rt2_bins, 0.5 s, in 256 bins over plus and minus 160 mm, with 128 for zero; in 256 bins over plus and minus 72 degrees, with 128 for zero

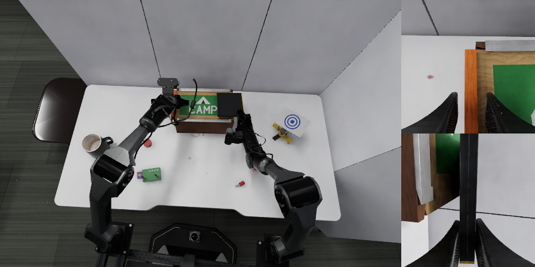R 491 -150 154, 95 24 -21, 21 2 98, 12. L 530 131 166, 58 2 -82, 4 -100 0, 25. Camera 52 -18 996, 37 3 -93, 7 -100 0

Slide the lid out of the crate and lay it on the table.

0 128 127 144 127 133 128 255 129 128 113 128 128 128 188
